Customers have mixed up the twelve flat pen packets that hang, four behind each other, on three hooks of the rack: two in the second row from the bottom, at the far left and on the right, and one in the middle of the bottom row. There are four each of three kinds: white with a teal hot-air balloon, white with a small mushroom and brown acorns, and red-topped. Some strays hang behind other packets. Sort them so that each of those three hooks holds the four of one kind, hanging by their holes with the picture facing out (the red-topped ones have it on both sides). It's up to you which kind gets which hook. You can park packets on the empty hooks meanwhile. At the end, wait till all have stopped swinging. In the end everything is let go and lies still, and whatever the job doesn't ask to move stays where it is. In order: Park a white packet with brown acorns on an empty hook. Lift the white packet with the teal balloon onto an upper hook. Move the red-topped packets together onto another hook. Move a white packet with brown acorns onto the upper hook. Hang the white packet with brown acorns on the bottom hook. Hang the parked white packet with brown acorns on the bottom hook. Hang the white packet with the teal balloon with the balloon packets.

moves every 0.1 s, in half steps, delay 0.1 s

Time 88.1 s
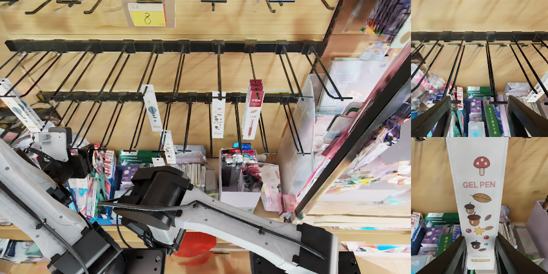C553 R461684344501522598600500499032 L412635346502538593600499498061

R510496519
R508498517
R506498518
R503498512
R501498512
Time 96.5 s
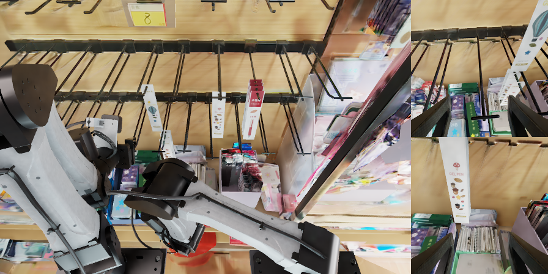C553 R474681345502521598600494499061 L441634351506546588600501492062

R535426490499502512500 L540510494494488497500
R545412489499502512500 L554508497496492496500
R540404494499502512500 L548506499498490496500
R536404494497502510500 L542504500500488496500
R532400495497502510500 L540508500500486496500
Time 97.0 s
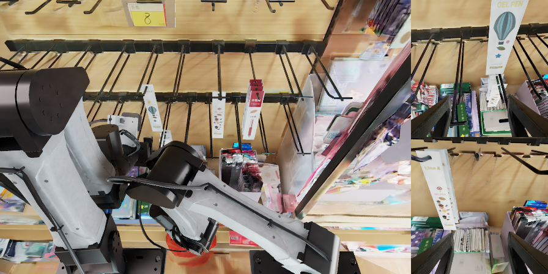C553 R483669342503524597600495498061 L453634352508548588600501491062

R528398497499502510500 L529510507500486496500
R526400497501502510500 L518514514500486496500
R526400499503502508500 L513510527504488498500
R533404505505500506500 L509510527504490498500
R539406510504500504500 L501512526502492498500
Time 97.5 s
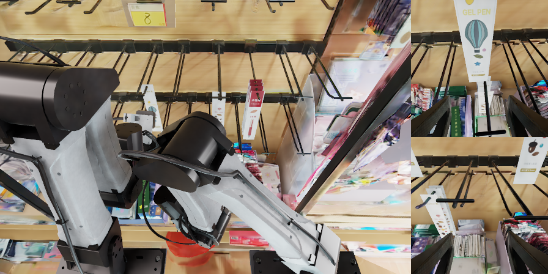C553 R489651342503525597600499498061 L460634356505545589600500494062

R546412513506500501500 L496510524502492498500
R551430527502500502500 L496510524
R558450538498498500500 L498510522
R556464541494496499500 L498510520
R539472544496492500500 L496512522500496498500
